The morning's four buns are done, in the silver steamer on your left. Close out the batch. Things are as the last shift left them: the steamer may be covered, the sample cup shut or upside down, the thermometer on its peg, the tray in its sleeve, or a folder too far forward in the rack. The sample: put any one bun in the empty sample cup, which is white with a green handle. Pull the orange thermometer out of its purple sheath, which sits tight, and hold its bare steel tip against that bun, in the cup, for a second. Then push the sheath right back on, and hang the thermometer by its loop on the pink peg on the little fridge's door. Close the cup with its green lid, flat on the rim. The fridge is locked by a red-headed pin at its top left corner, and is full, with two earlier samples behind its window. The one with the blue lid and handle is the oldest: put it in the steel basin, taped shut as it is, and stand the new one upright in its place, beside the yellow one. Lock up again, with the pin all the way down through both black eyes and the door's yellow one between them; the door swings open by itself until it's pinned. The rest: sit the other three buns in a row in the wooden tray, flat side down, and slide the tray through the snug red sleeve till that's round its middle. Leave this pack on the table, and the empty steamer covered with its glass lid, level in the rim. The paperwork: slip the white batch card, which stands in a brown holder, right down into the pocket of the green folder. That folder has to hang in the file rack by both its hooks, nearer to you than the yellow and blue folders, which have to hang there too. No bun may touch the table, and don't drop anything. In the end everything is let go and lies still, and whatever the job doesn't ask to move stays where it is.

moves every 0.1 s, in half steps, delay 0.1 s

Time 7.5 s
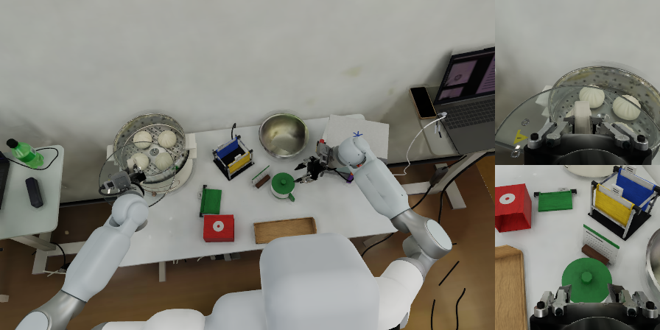C565 R540816382445583505514503599051e624755300 L388775377469563572592499540023e374719237

L498494383500482502490
L497494385500482502490
L497502389502482502490
L497516389502482504490
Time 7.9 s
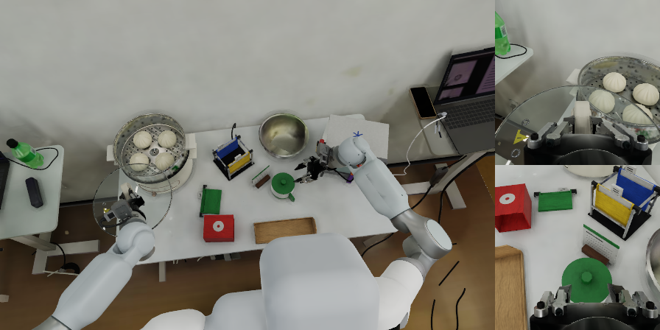C565 R540816382445583505514503599051e624755300 L387776352459563566585500553023e375705225

L498556423500484502490e502474504
L498590456500484502490e488526539
L500612484500486500490
L498618500500488500490
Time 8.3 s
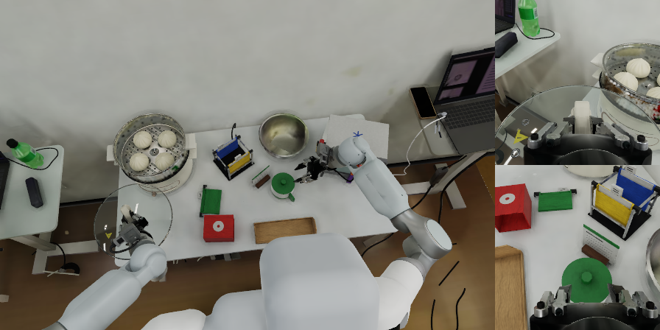C565 R540816382445583505514503599051e624755300 L386789338451562561578500563023e376703225

L493618505500488502490
L491616507500488502490
L493616507502488500490
L491614507502488500490
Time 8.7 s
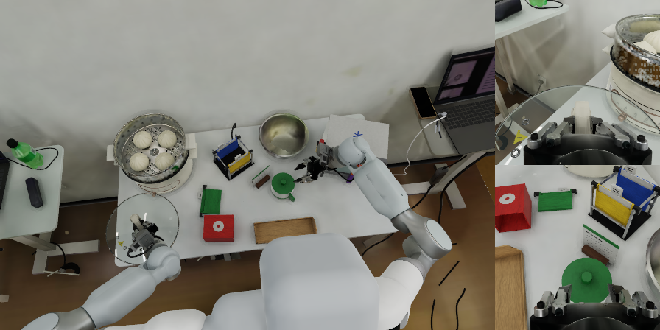C565 R540816382445583505514503599051e624755300 L387814338446562556573500569023e375724235

L489608505500488502490
L489598507502490502490e529592515
L489572509502494502490e524570504
L489552507
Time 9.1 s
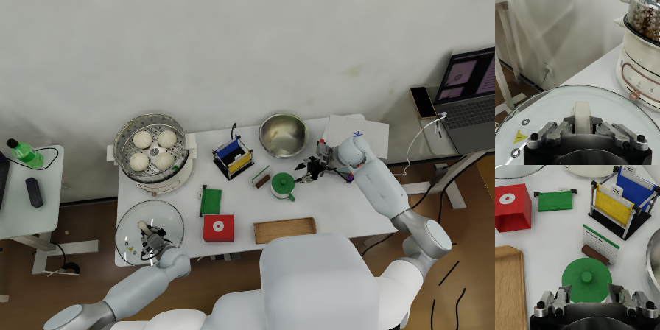C565 R540816382445583505514503599051e624755300 L387836339443563552568501573023e379742240

L489530511
L493522513
L493512505
L496510498
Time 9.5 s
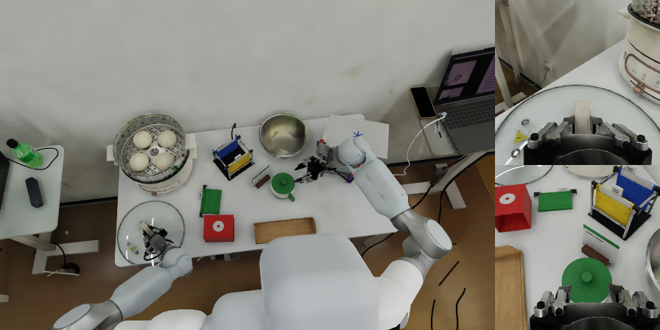C565 R540816382445583505514503599051e624755300 L386842341442561553567500574023e382748241

L499512494498498500526
L499512494498498500526e507514493
L498510496498500500522e505512490
L496498502502500500507
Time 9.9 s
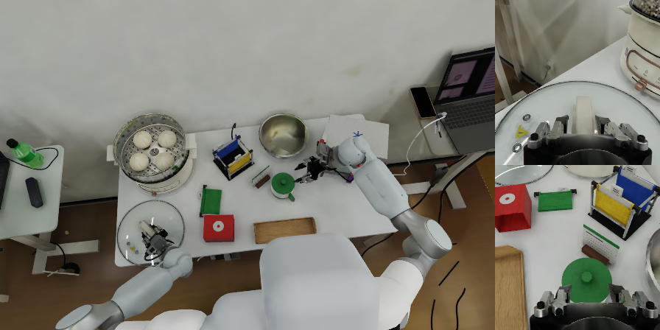C565 R540816382445583505514503599051e624755300 L386844340442562552567500574043e382749240

L498498502
hold
L498498502
hold
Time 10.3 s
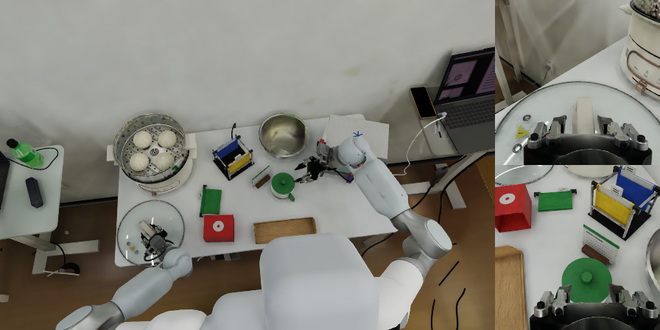C565 R540816382445583505514503599051e624755300 L386844340442562553567500574047e382749239

hold
hold
R494514499 L500482502
R486526501 L500466502
R472550497 L505434509498504500500
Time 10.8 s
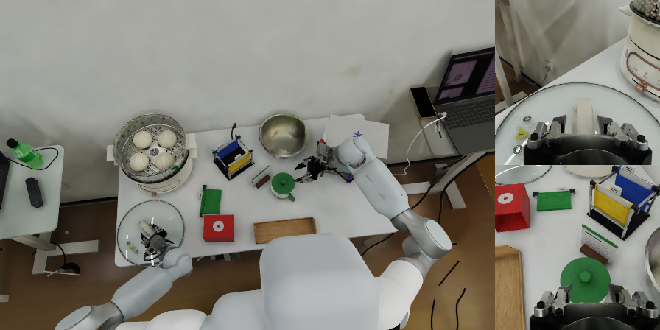C565 R539817382445583505514503599051e623755300 L386842340442562553567500574047e382748239

R462564496 L513414513498508500500
R458570494 L534400540496522498513
R458566496 L553404557490534495513
R464550496 L556398568490538495517
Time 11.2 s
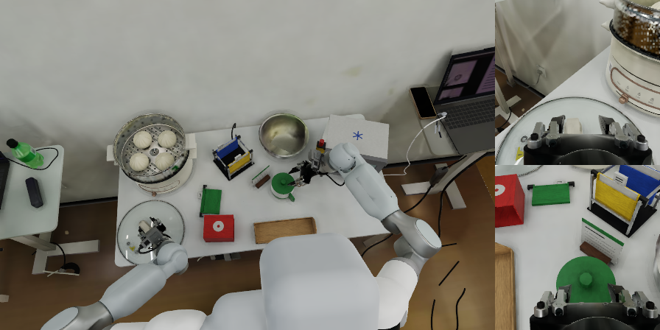C565 R534829383445583506514503599051e619760301 L390827344448565555575503566054e378738238

R472534495 L556398568492538497511
R484518498 L551402575492540497507e492470497
R492508497 L548408583490542495500
R494504497502500500460 L533416596490540495500
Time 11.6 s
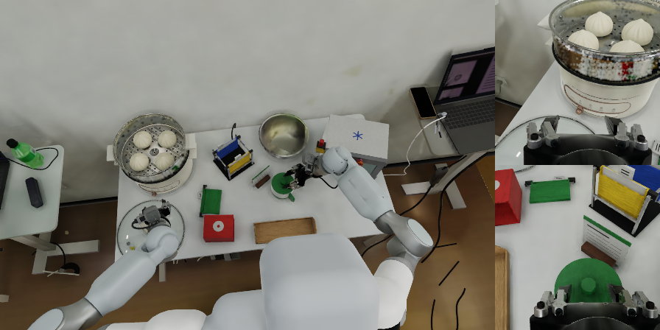C565 R530834383445583505514503599051e615763302 L403809358469573561591505540068e376730239

R496504498502500500460 L522424607490540497500
R496502496500498500460 L517434614490538495500
R498500500500500500479 L513438616490536495500
R498500500500500500481 L504448621492532497500
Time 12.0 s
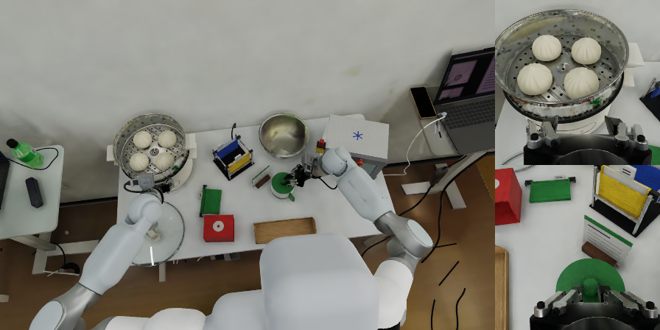C565 R529835383445583505514503599020e615763302 L410797378491579560600504509068e377731248

R498500500500500502481 L496454624492530499500
R498500500500500502481 L481478629490530501500e523368631
L458488641492528503500e542392639
Re504492504 L430506638493520505518e555432632
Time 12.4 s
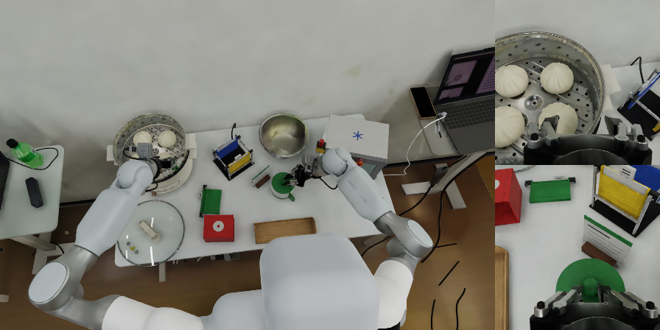C565 R529835383444583505514503599020e615763302 L415793400509583555599499486068e380718269

Re504492504 L422522617496508504518
R504500500 L445530573496504502516
L461522546498502502507
L478510522
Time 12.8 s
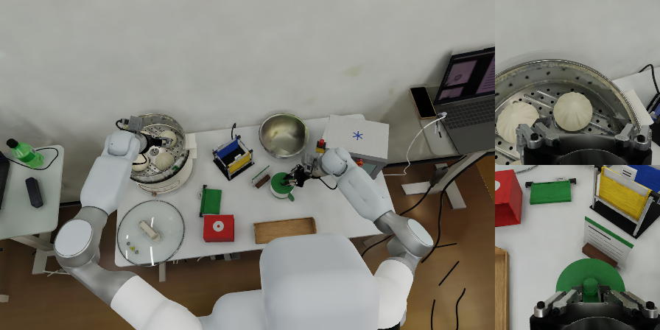C565 R529835382444583505514503599020e615762302 L406796420513585552597500476087e389711290

L489506507e509488511
L496502500e504486504
hold
hold
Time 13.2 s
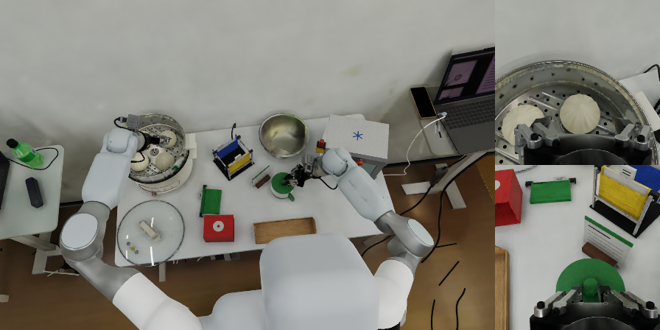C565 R529835382444583505514503599020e616762302 L404797422512585552597500476089e392710293

hold
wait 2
R500484500
R500468500
R512444501500498500490
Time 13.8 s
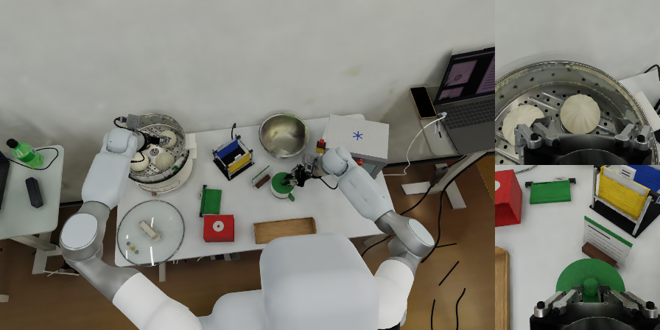C565 R529834382444583505514503599020e616761302 L404797422512585552597500476089e392710293

R524428502500496500490
R568448507502492500490
R604474508502488500490
R627504493500488496490
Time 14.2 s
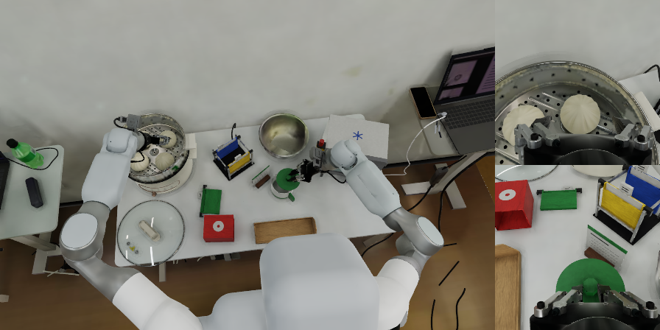C565 R537823382443582502508503600020e621756302 L404797422512585552597500476089e392709293

R625512478500488498490
R613524453498486498490
R609534438498486498490
R596538427498486498490
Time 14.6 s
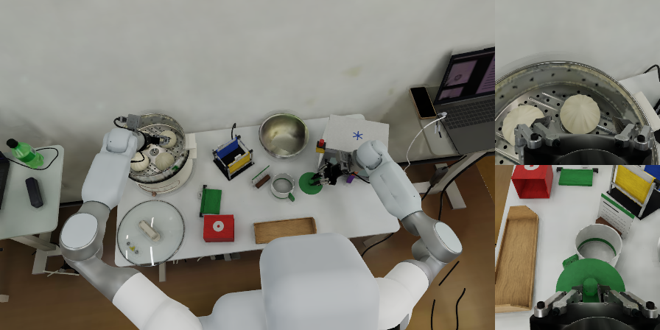C565 R560826376444583496496502600020e630751296 L404797422512585552597500476089e392709293

R592544421498486498490e547466452
R571548409498486498490e545466450
R562554400496488496490
R543558396496488498490
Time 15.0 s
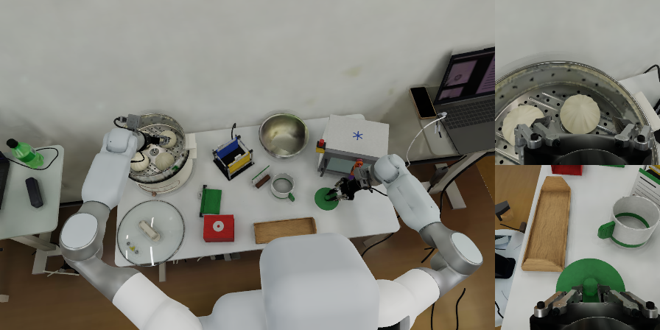C565 R575834361445583491486501599020e638746287 L404797422512585552597500476089e392709293

R532560401496488498490
R519558432496492500490
R510554465
R501544488
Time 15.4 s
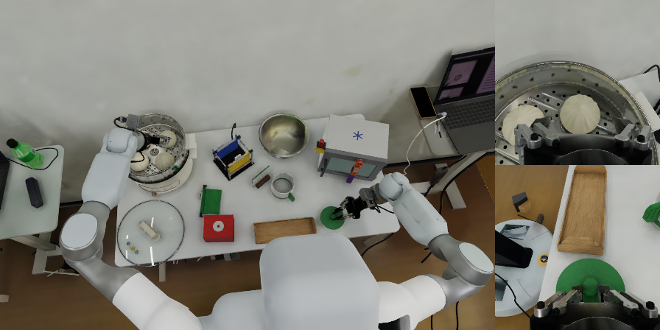C565 R581845346446583486479502598020e642744279 L404797422512585552597500476089e392709293

R497538494
R496522498
R496510496
R496504498500500500525
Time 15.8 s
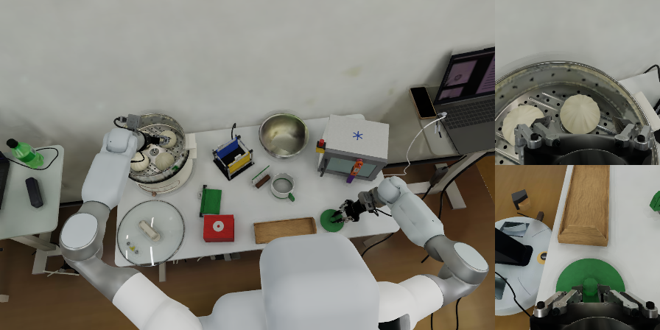C565 R581851345446583486479503598020e641747280 L404797422512585552597500476089e392709293

R496504498500500500525
R496504496500498500522
R496502496500498500507
R496502498
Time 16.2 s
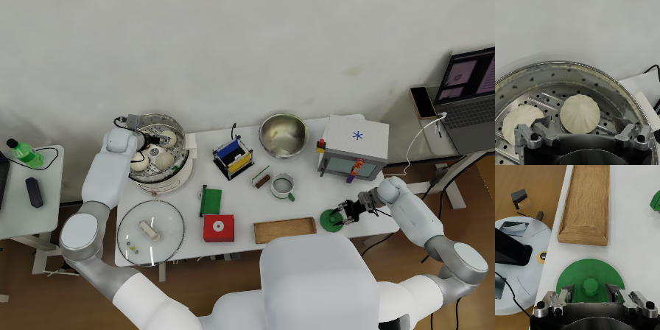C565 R581851345446583486479503598043e641747280 L404797422512585552597500476089e392709293

hold
hold
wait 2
R500482500 L501516506
R500464500 L503530512
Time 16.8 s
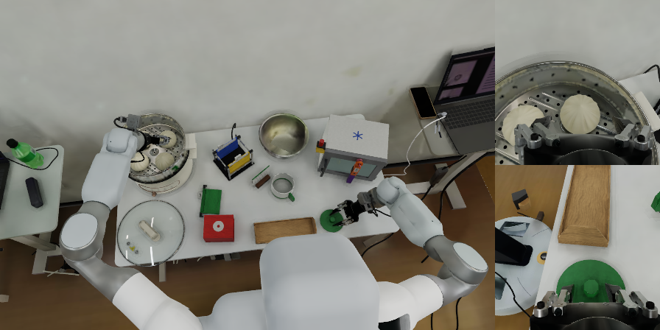C565 R581851345446583486479503598044e640747280 L404797422512585552597500476089e392709293

R509446513504516502500 L506554517
R516436524508532505500 L504566522
R531458527511550507500 L504570524e542524544
R537480530513562511500 L501564528e548526547
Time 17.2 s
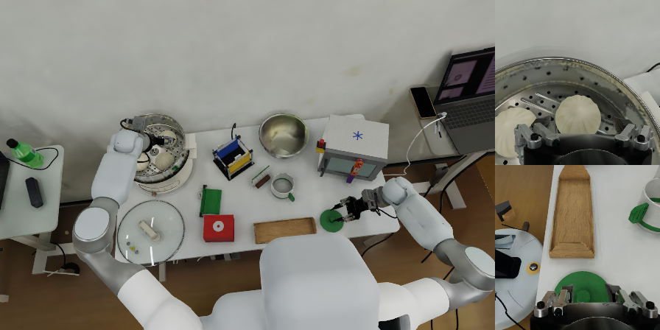C565 R580841349441581499495498600044e645740274 L406807427514584552597499476089e397714298

R544494520509566511500 L494548523
R542496520509566511500 L494534520
R538494520509564511500 L493518511
R534496517509564511500 L494508503
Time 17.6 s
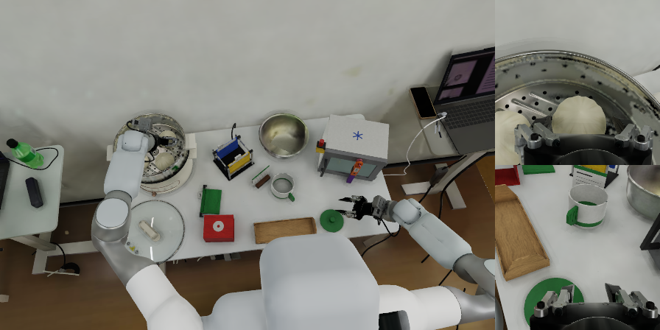C565 R584838359442572537544490589044e651728265 L407816431513585552597500476089e404719305

R530494521511564511500 L494502499500500502467
R524496518509562513500 L498502500500500502467
R522494520509562513500 L498502500500500500476
R520492526511564513500 L498502500500500500489e507488507
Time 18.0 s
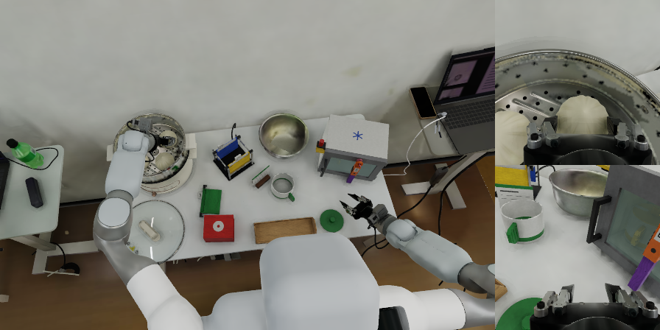C565 R591835367462563567582489557044e652724261 L407816431513585552597500476068e404719306

R514494525513564515500e488570479 L498502500500500500489e509486509
R509494527512564517500e480594474 L498502498498500504489
R509496527512566519500
R505492531514564519500
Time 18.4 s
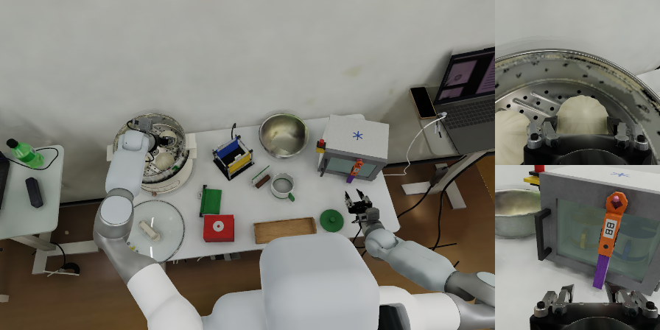C565 R597833375494554584599493511044e649736258 L406816431512585551597501476068e405717307

R497492528513546515500
R492494521509530513500
R499496514503516506500
R497498508502506502500
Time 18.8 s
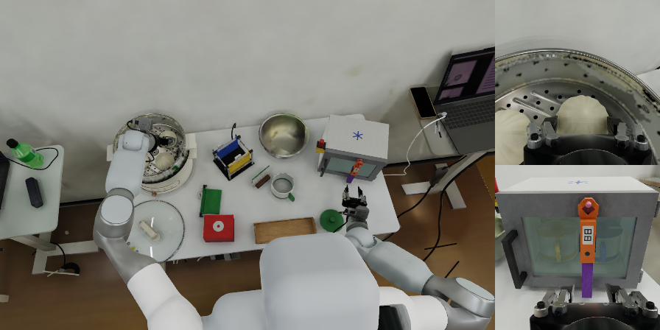C565 R598832380516548586598502481044e643752257 L406816431512585551597501476068e405717307

R502498504
hold
R504498502
R504498502
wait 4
L500482500
L498464498
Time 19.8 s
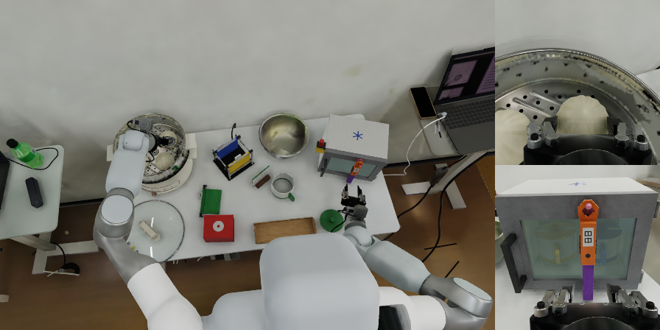C565 R598831381517548586598502479044e642754257 L407816431512585551597501476068e405716306

L493434493
L487416491
L503404492502502500490
L513404493502506500490
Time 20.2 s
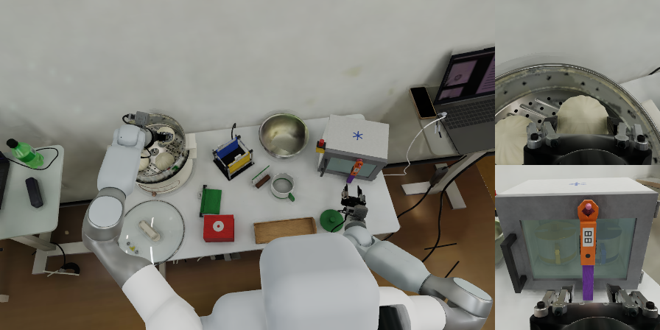C565 R598831381517548586598502479044e642754257 L407803429512585551597500476068e401709303

L555420493502518498490
L587434497500526498490
L613454491500532500490e519456510
L619462492502534502490e525458515
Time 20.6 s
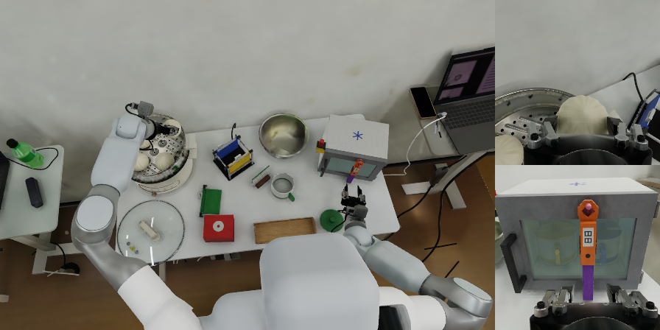C565 R598831381517548586598502479044e642754257 L420789428520585549593500463068e400700301

L619488476500534502490
L618504469500532500490
L617520459498532500490
L617526455500532500490
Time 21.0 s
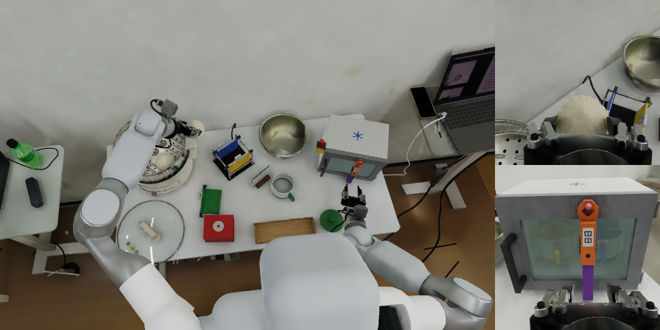C565 R598831381517548586598502479044e642754257 L444787423530585543581501442068e404695304

L615532451500530500490
L614538449498530500490
L612542449500530500490
L608544446500530500490
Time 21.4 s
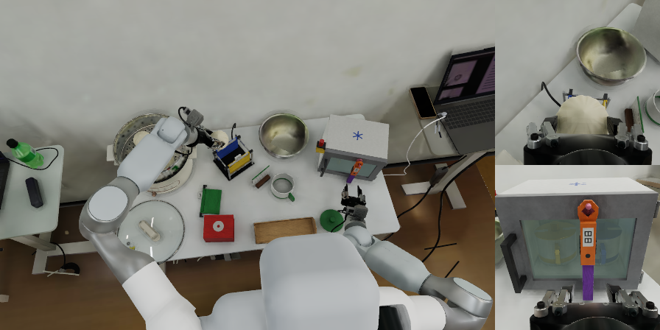C565 R598831381517548586598502479044e642754257 L468793414539585536567501425068e407696307

L602552442498528500490
L600556442498526500490
L593564439500524500490
L587568436500524500490
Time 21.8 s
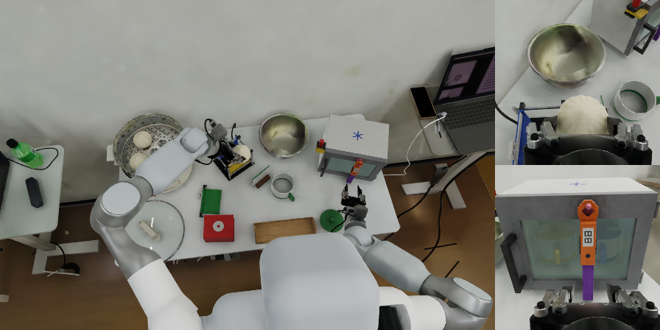C565 R598831381517548586598502479044e642754257 L489804403545585528551501414068e412699311

L581576432498522500490
L579576433498520500490
L577576435498520502490
L575572437500520502490e526554517
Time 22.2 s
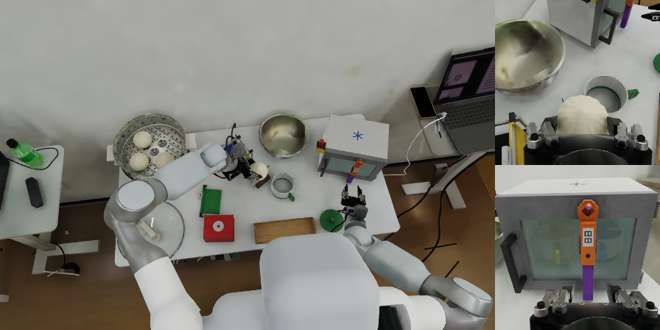C565 R598831381517548586598502479044e642754257 L506818390549585520537501407068e418705315

L555552455500514500490e515546510
L537534470498508498490
L517512492
L504504502
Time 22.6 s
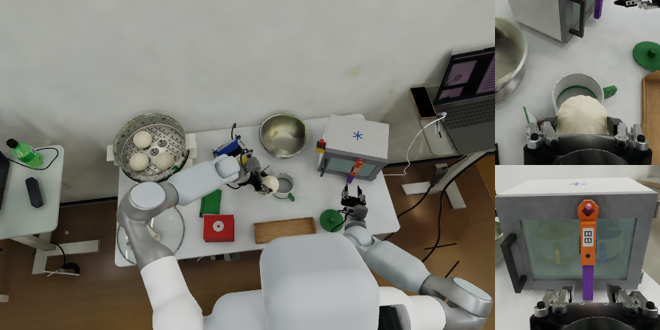C565 R598831381517548586598502479044e642754257 L516828381550585514527500404068e422712318

L497498506
L497498506
L497498506
L497498506
L500498504
hold
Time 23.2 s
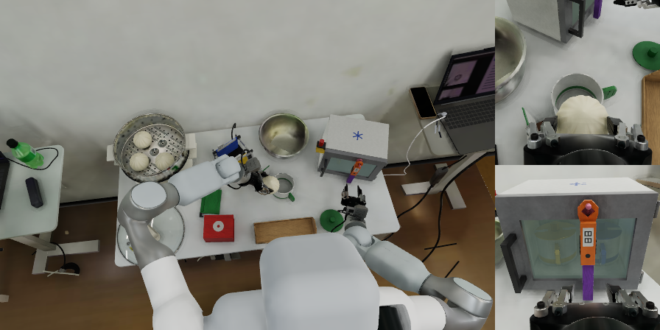C565 R598831381517548586598502479044e642754257 L516828381550585515527501404068e422713318

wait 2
L513502507
L527504513
L554508519
L572512527
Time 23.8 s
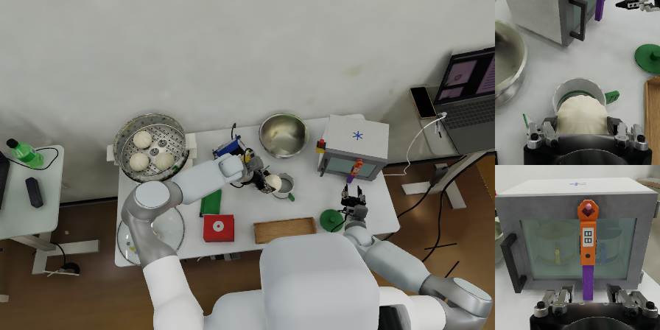C565 R598831381517548586598502479044e642754257 L520829383550585515527501404068e425714319

L562528522e549550515
L540542518e535558508
L517552508
L512550501
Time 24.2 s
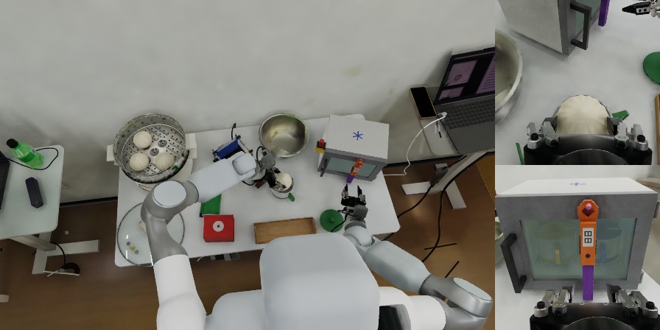C565 R598831381517548586598502479044e642754257 L530835387550585515527501404068e434722322

L504542500
L502538498e507538495
L500522498e499530494
L502508498
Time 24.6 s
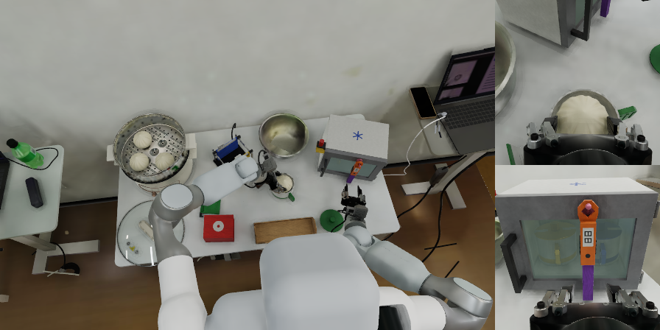C565 R598831381517548586598502479044e642754257 L531843388550585515527501404068e437729322

L498502502500498500514
L498502500500500500505
L496502498
L494504497
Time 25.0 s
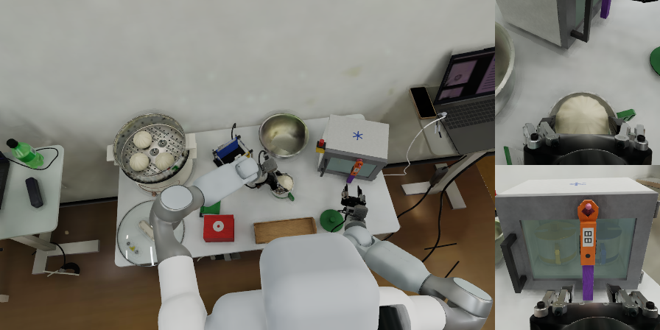C565 R598831381517548586598502479044e642754257 L532843388551585515527501404074e437730322

L496504500
L496504500
L498504500
L498504498
L498502498
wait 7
L498498498
L498498498500500500505
L498496500500500500505
L500496500
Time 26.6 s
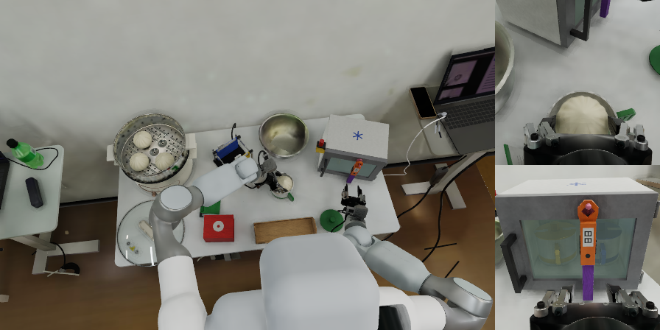C565 R598831381517548586598502479044e642754257 L532843388551585515527501404073e437730321

Le494508497
Le494508497
hold
hold
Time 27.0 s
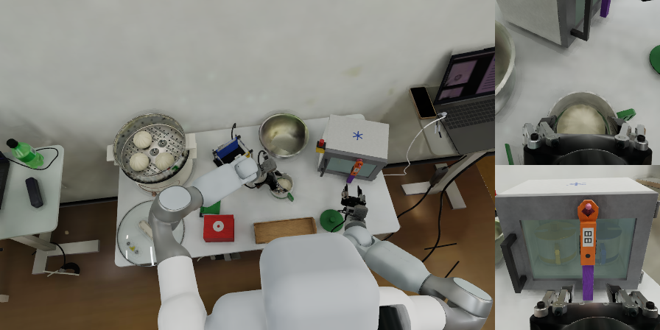C565 R598831381517548586598502479044e642754257 L531842388550585515527501404076e436731321

hold
hold
R503508514
R507514531
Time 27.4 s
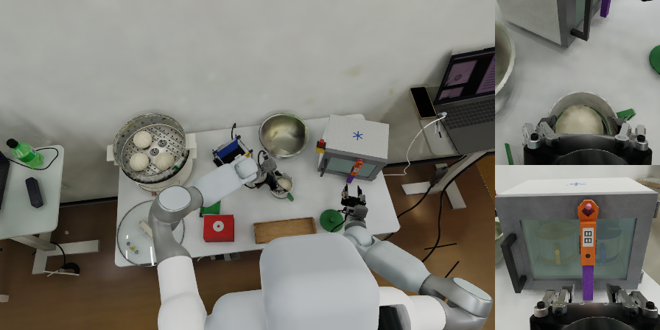C565 R598832382517548586598502479044e642755258 L531842388550585515527501404076e436731321

R507522551
R508528563
R507524553
R504518537
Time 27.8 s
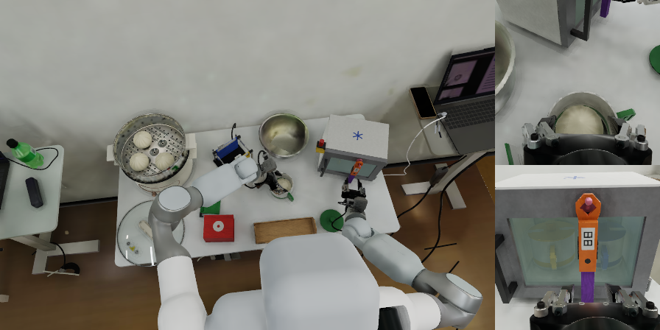C565 R601836391517548586598502479044e638759261 L531842388550585515527501404076e436731321

R500510518
R497504508
R496502502500498498460
R496504502500498498460
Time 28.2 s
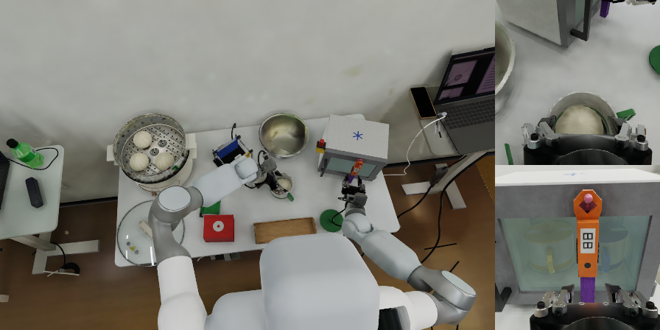C565 R602837395518547586598502479038e637762263 L531842388550585515527501404076e436731321

R496504500500500500467
R494502499500500502482
R496502500500500500482
R496502500500500500482
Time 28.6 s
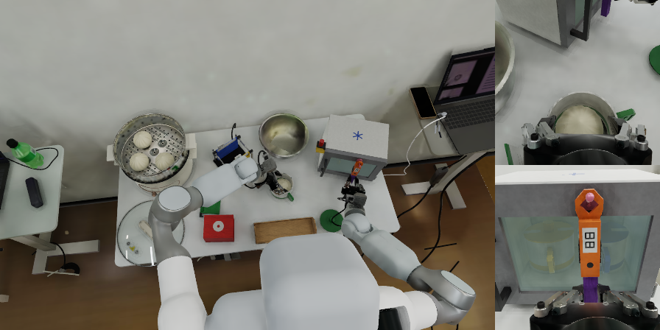C565 R602838395518547586598501479018e636762263 L531842387550585515527501404076e436731321

R496502500
hold
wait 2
L500488500500500500493
L500478500500500500493
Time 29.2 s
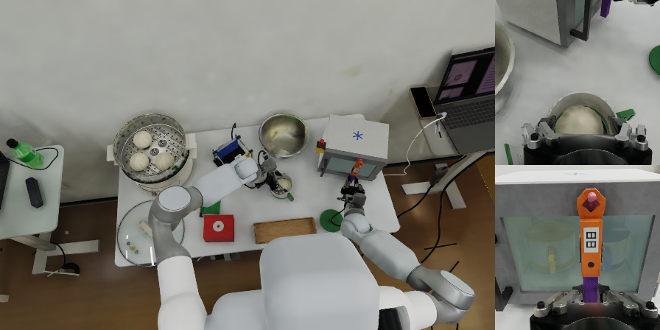C565 R601838395518547586598502479018e636762263 L531842387550585515527501404076e436731321

L500448504500500500495
L500426504
L497420506522514502494e459462492
L492432501542528506494e449464485
